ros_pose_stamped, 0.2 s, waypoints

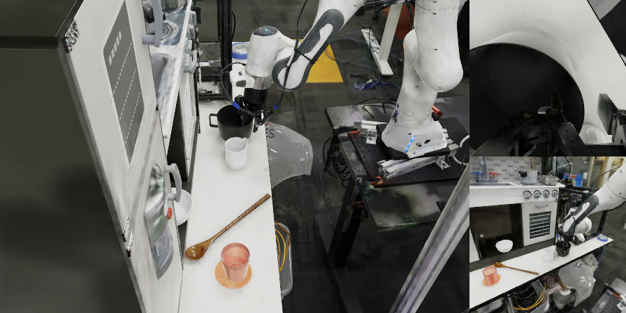R 539 -52 74, 12 5 -99, -71 70 -5, 40. Camera 741 1086 1069, -9 -71 -70, -99 13 0
pose: {position: {x: 0.5391, y: -0.0524, z: 0.0741}, orientation: {x: -0.385, y: 0.921, z: 0.000, w: 0.066}}
gripper: {position: 0.0401}

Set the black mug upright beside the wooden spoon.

gripper: {position: 0.0000}
